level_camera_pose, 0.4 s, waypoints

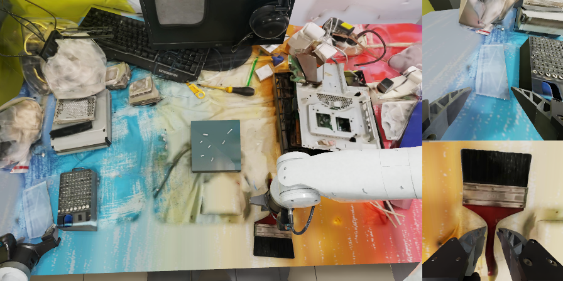R 177 789 115, 0 100 -9, -100 0 2, 26. L -480 782 40, -25 77 59, 92 0 39, 79. Camera 804, 0 93 38, 100 0 0
R544697279500600491400500502026 L380695260475577559592500539079

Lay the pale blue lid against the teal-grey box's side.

R544697279500600491400501502000 L380695260475576560592500538079
